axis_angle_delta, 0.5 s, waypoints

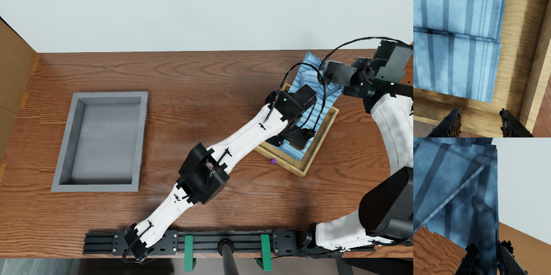R 485 -390 217, 71 -27 -65, 64 -14 75, 12. L 336 -171 88, 11 -17 -98, -86 48 -18, 27. Camera 64 35 799, 35 3 -94, 1 -100 -3

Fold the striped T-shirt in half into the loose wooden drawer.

right position: -1.1 0.7 -0.2; rotation: -0.59 -0.81 0.05 12.5; gripper: 0.0
left position: -1.5 3.7 7.8; rotation: 0.07 0.08 0.99 6.6; gripper: 2.7
